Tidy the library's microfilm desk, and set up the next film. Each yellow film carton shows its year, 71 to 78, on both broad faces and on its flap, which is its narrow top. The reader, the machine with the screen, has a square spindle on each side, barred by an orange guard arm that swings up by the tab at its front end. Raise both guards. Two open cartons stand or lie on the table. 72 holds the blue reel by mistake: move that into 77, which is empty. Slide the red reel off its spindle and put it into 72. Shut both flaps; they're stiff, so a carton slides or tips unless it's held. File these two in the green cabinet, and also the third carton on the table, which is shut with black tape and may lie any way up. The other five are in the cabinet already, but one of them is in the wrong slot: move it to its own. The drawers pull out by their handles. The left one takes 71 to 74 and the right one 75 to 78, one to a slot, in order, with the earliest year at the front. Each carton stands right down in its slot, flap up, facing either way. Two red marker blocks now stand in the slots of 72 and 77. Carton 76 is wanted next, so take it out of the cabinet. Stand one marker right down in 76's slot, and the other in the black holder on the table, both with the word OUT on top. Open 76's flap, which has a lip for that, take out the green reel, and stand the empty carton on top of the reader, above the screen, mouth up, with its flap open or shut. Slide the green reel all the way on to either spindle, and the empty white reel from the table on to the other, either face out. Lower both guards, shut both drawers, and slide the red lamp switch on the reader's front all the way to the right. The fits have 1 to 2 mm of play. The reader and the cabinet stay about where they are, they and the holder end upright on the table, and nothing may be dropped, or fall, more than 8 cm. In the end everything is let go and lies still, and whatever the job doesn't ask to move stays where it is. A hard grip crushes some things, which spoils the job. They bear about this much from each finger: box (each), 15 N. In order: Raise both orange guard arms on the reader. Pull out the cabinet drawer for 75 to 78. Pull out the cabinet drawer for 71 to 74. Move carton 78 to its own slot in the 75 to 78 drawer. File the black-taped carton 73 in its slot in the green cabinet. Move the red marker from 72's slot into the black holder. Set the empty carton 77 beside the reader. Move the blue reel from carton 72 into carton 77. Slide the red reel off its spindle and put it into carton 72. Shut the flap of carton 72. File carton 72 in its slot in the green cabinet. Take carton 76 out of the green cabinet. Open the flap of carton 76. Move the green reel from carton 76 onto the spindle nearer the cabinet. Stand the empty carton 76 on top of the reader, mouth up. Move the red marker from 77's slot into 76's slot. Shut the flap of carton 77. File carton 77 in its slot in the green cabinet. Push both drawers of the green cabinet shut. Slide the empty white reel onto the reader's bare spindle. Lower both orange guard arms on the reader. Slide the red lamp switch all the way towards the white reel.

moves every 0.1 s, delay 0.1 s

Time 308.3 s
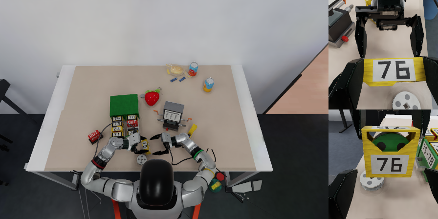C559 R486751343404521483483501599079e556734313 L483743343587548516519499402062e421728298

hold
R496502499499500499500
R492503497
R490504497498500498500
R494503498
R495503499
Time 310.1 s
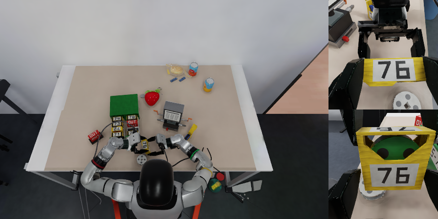C559 R480753342404522482483504598071e553735315 L483743343586548516519499402062e421728298

R500500500500500500494
R500500500500500500494
R500500500500500500494
R500500500500500500494
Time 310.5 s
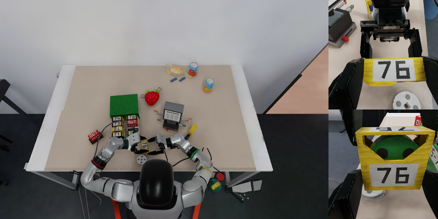C559 R480753342404522482483504598063e553735315 L483743343586548516519499402062e421728298

hold
hold
hold
R500500500500500500507
hold
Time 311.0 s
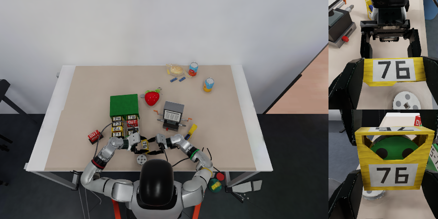C559 R480753342404522482483504598062e553735315 L483743343587548516519499402062e421728298

hold
hold
L500500500500500500518
L500500500500500500518
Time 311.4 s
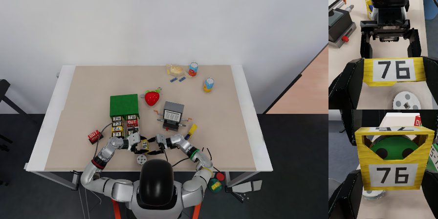C559 R480753342404522482483504598062e553735315 L483743343587548516519499402065e421728298

L500500500500500500511
hold
hold
hold
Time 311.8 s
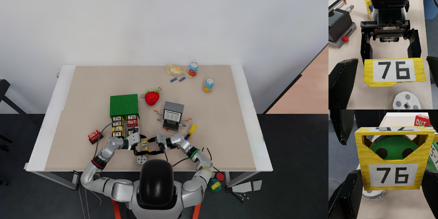C559 R480753342404522482483504598062e553735315 L483743343587548516519499402079e420728298

hold
L494497498
L488493497
L484490496
L484488496
R495496499499502506500 L485488497501500493500
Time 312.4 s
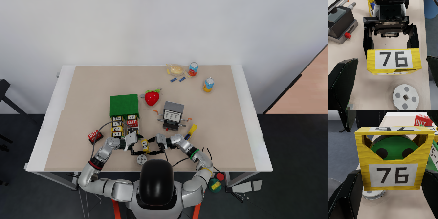C559 R480753342404522482483504598062e553736314 L479741342586549516519499402079e419727296

R489493497498505512500 L487488498502500486500
R491494498498505510500 L488489500503501482495
R497495501500503505500 L487490501504502481495
R500497502 L487496504505502482494
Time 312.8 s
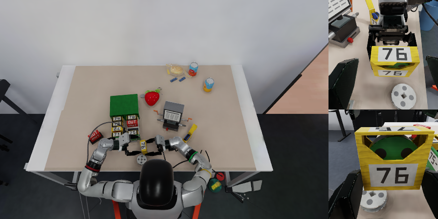C559 R477752341402513485486504599062e552738313 L474738342592535517519496402076e419729291

L488502505505502484494
L491504504504502489494
L496507502501502493494
L500507502501501494494
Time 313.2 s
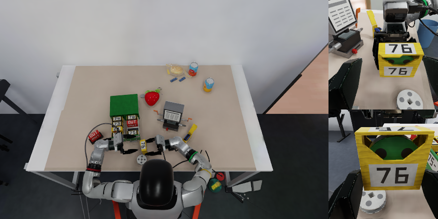C559 R477752341402513486486503599062e552738313 L470738344597517517517497402068e422735290

L502507503501501494494
L502507503501501495494
L501507503500501495494e502502504
L502507502500501495494e502501504
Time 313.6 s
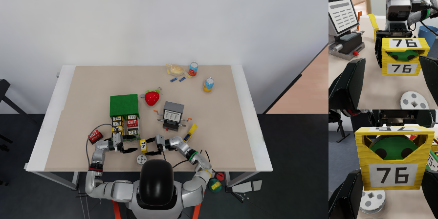C559 R477752341402513486486503599062e552738313 L470741345598510517518497402060e424738291

L502504501500502496494
L503500500501502497494
L503499499500502498494
L503498498500501499494
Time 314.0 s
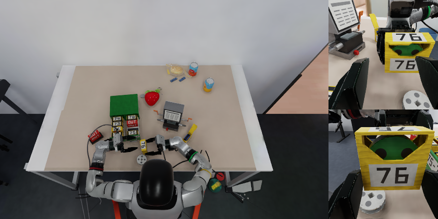C559 R477752341402512486486503599062e552738313 L470743346598508517517496402052e424738292

L503498498500501499494
L503498498500501499494
L502499499500501499494
L501499499500501499494
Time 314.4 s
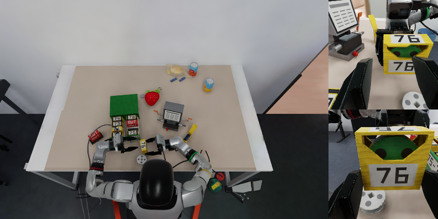C559 R477752341402512486486503599062e552738313 L470742345598507516516496401044e424739292

L501500499500501499494
L500499500500500500494
L500499500500500500494
L500499500500500500494
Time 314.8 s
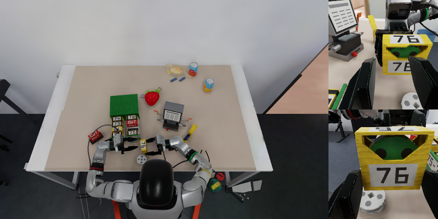C559 R477752341402512486486503599062e552738313 L470742345599507516516496401036e424739292

L500500500500500500494
L500500500500500500494
L500500501500500500494
L500500501500500500494
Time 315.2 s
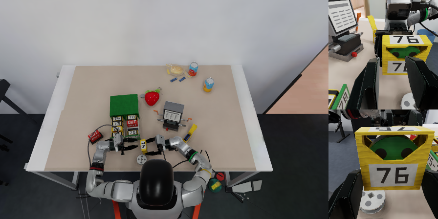C559 R477752341402512486486503599062e552738313 L471742345599506515516496401028e424739292

L500500500500500500494
L500501500500500500494
L500501500500500500494
L500501500500500500494
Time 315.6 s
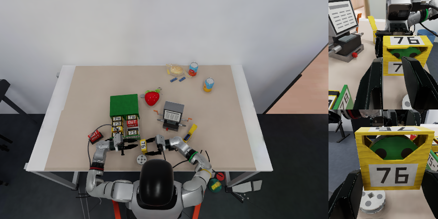C559 R477752341402512486486503599062e552738313 L471742345599506516516496401020e424739292

L500501500500500500494
L500501500500500500494
L500500500500500500494
L500500500500500500495
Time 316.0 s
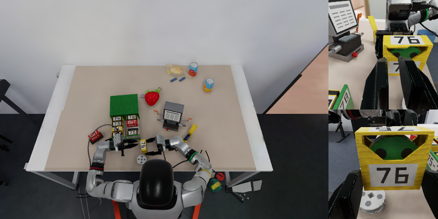C559 R477752341402512486486503599062e552738313 L470742345599506516516496401012e424739292

L500500500500500500495
L500500500500500500495
L500500500500500501495
hold
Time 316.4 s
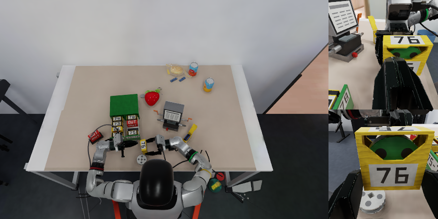C559 R477752341402512486486503599062e552738313 L470742345599506516516496401000e424739292

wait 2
L500500500500500500507
L505501501502500501500
L510501502504500501500
L512500502504500501500
L511499502
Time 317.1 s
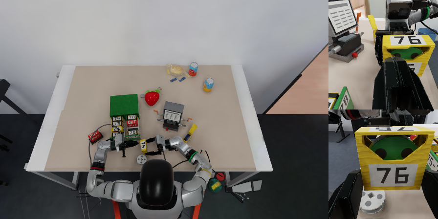C559 R477752341402512486486503599062e552738313 L472743346598507516516498401000e424739292

L507496501
L504494501
L501491501
L500486501
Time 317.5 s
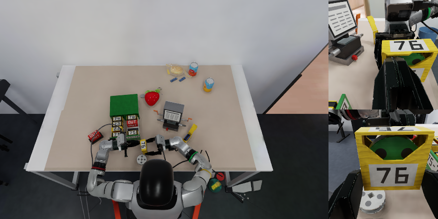C559 R477752341402512486486503599062e552738313 L474742346598508516516500401000e424739292

L500479498
L500475496
L500474490
L501475486e489484489
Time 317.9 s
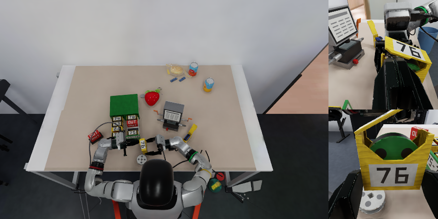C559 R477751341402512486487503599062e552738313 L474736345598509516516500401000e422736292

L502477481e490485484
L504479479
L505483476501500497500
L505487475
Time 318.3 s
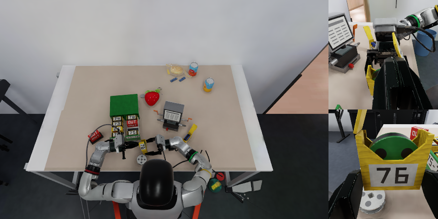C559 R477751341402512486486503599062e552738313 L474730339598509516516499401000e419732286

L505493474
L505497474
L505502477
L505504482
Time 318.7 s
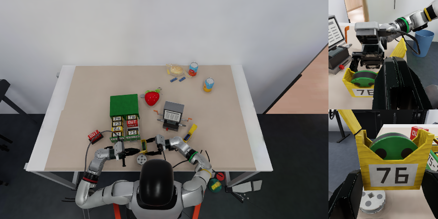C559 R477752341402512486486503599062e552738313 L476729329598508516517499401000e419731278

L504506487
L502505492
L501505494
L501507495
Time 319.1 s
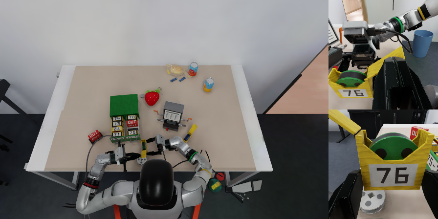C559 R477752341402512486487503599062e552738313 L477730325598507516516501401000e420732273

L501508494
L501509494
L501509494
L501509495
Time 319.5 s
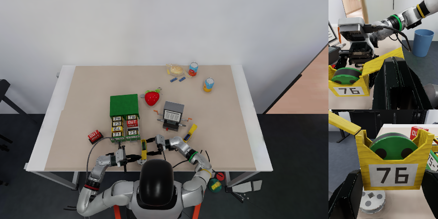C559 R477752341402512486487503599062e552738313 L477733323598507517517501401000e421733271

L501507496
L501504497
L500503498
L500502498
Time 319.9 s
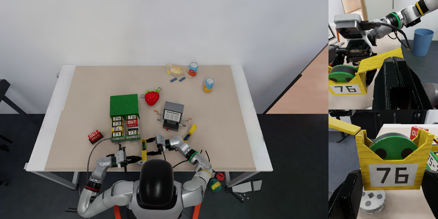C559 R477752341402512486487503599062e552738313 L478734322598507517516502401000e421734270

L500502499
L500502499
hold
hold
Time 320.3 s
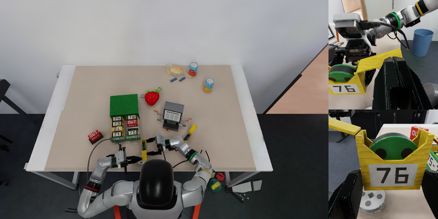C559 R477752341402512486487503599062e552738313 L478734322598507517517501401000e421734270

hold
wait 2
L495498501
L491494501
L487491502
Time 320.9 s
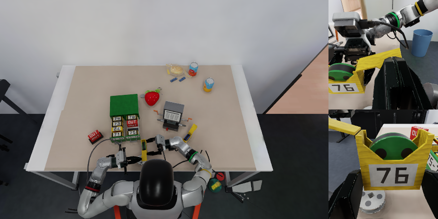C559 R477752341402512486487503599062e552738313 L477734322598507516516500401000e421734270

L486489503
R503500504506503497500 L490493503
R505501509513505493500 L495496502
R505501511518506491500 L499497501
